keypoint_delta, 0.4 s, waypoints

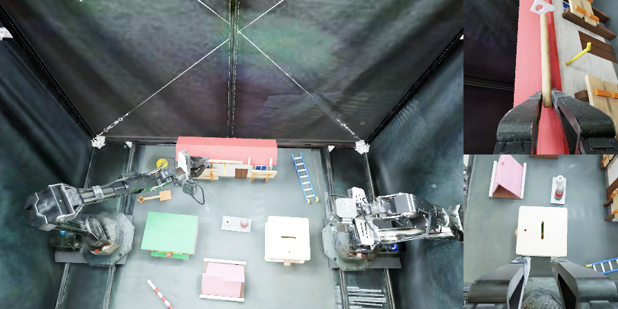R 314 885 206, -50 86 1, 1 0 100, 20. L -72 1032 470, 84 29 46, -3 87 -50, 9. Camera 1238, 2 90 43, 100 -2 0

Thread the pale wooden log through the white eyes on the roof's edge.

R488509501512506496512506505 L501500503499491506499508497
